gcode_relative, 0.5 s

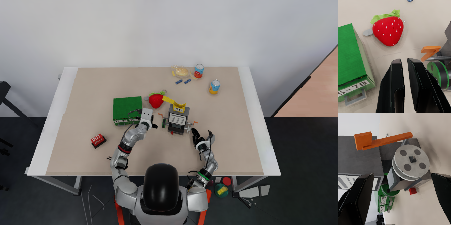R 372 -148 82, 87 38 -31, -25 -19 -95, 65. L 436 91 143, 86 -19 -48, -22 -97 -1, 7. Camera -108 -15 1107, 51 1 -86, 5 -100 2

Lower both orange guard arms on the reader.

T1 G91 G1 X-1.8 Y-5.3 Z23.6 A-16.5 B0.9 C4.3 S59.8
T2 G91 G1 X9.4 Y-27.8 Z2.3 A0.8 B0.9 C-4.9 S0.2
